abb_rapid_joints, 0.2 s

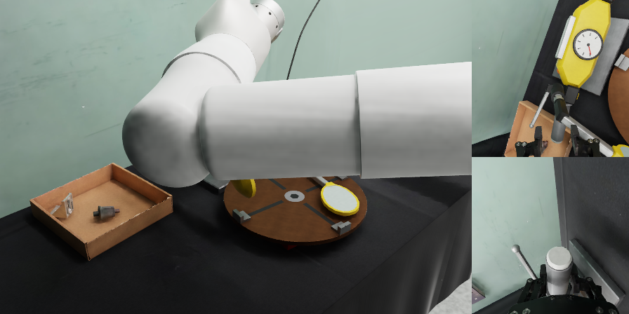R joints 25 22 -14 -73 130 14 -26, 641 -205 95, 84 40 -36, -43 10 -90, 29. L joints -84 38 84 -96 -38 64 -12, 575 107 217, 63 -14 -76, -74 -40 -54, 37. Camera -103 646 613, 64 -58 -50, -67 -74 0
T_ROB_R: MoveAbsJ [24.6,22.3,-14.2,-72.8,130.3,13.6,-26.0], vmax, fine, tool0;
T_ROB_R: g_MoveTo 28.9;
T_ROB_L: MoveAbsJ [-83.8,37.7,84.5,-96.1,-38.3,64.3,-12.4], vmax, fine, tool0;
T_ROB_L: g_MoveTo 37.2;

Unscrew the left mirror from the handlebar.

T_ROB_R: g_MoveTo 0.0;
T_ROB_L: MoveAbsJ [-69.0,34.4,65.1,-94.8,-79.2,68.1,29.6], vmax, fine, tool0;
T_ROB_L: g_MoveTo 38.7;
